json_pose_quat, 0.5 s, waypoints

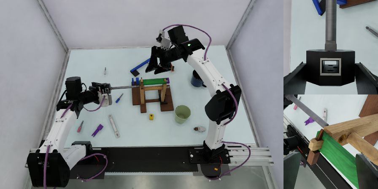R 355 -24 262, 19 74 -65, 33 -67 -66, 59. L 296 208 185, 53 -72 -44, -68 -5 -73, 50. Camera -185 7 961, 50 2 -87, 0 -100 -3
{"right": {"position": [0.355, -0.024, 0.262], "rotation": [0.390, -0.900, -0.116, -0.157], "gripper": 0.059}, "left": {"position": [0.296, 0.208, 0.185], "rotation": [0.006, -0.497, 0.688, -0.530], "gripper": 0.050}}

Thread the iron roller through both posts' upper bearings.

{"right": {"position": [0.355, -0.024, 0.261], "rotation": [0.391, -0.899, -0.117, -0.158], "gripper": 0.060}, "left": {"position": [0.295, 0.199, 0.183], "rotation": [0.003, -0.499, 0.688, -0.527], "gripper": 0.008}}
